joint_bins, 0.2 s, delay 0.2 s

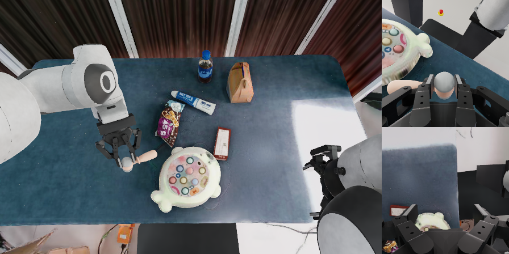R joints 0 -40 0 -153 1 113 46, 335 -251 310, 0 1 -100, -100 3 0, 85. L joints -5 23 5 -113 -11 96 105, 434 208 139, -63 -16 -76, -49 84 23, 31. Camera 263 -7 767, 42 3 -91, 4 -100 -1

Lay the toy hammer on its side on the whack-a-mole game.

128 128 128 128 128 128 128 255 119 102 124 101 136 157 117 0
